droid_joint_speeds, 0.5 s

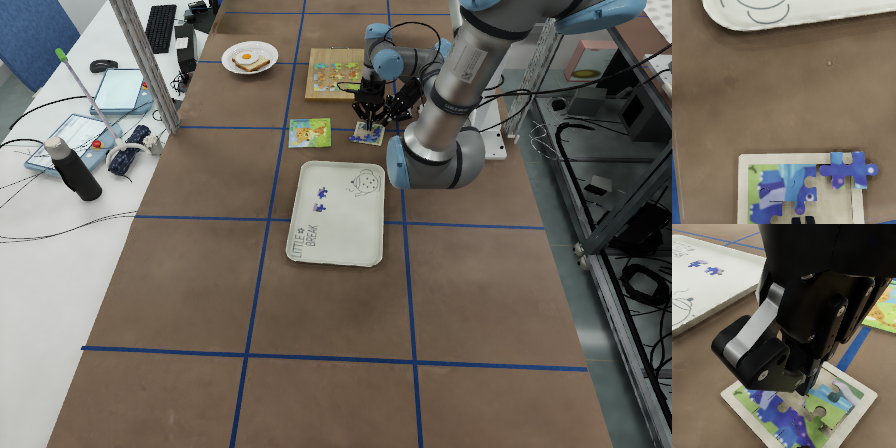R joints -5 -66 89 -36 46 46, 247 -23 18, 64 42 -64, 55 -84 0, 0. L joints -15 -140 -87 -79 -97 -157, 302 12 32, 4 17 -99, 98 -20 0, 6. Camera 375 1115 984, 3 -59 -81, -100 -3 -1

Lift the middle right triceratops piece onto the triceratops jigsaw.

[0.00, 0.00, 0.00, 0.00, 0.00, 0.00, 1.00, 0.06, 0.23, -0.22, -0.01, 0.04, -0.05, 1.00]
